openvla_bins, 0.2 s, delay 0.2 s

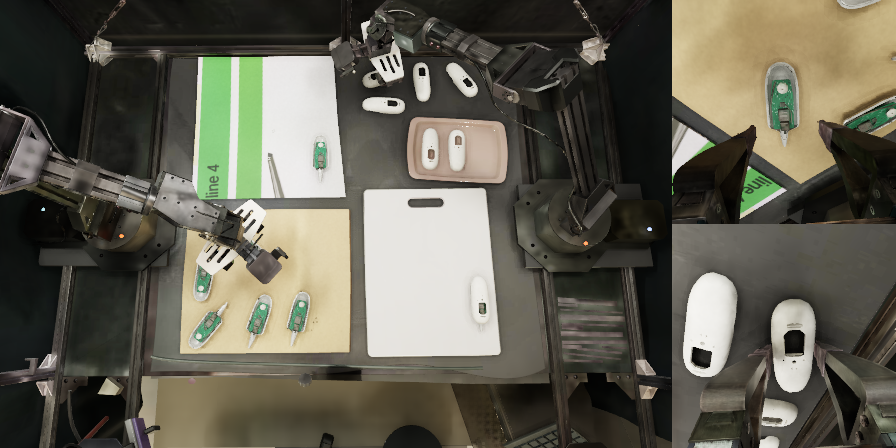R 106 -351 1078, 0 23 97, -33 -92 22, 37. L -193 41 934, 1 22 97, -63 76 -17, 56. Camera 986, 0 -22 -98

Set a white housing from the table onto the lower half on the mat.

122 138 117 129 124 110 120 128 128 128 128 128 128 216
